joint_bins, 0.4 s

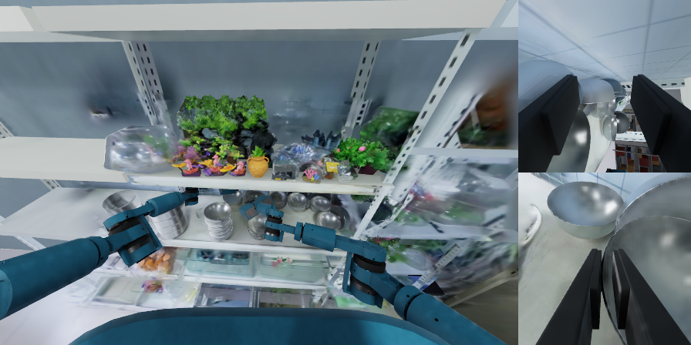R joints 148 -102 8 57 11 -45 -129, 656 64 82, 70 41 -58, 57 -81 11, 8. L joints -140 -90 146 -24 42 -41 -149, 758 60 150, 42 -87 -27, -6 -32 95, 39. Torso joints 410. Base. Camera 58 1 712, 81 0 -58, 1 -100 0

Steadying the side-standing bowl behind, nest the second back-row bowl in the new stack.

128 129 128 131 125 126 129 0 128 128 128 128 128 128 128 142 128 128 128 128
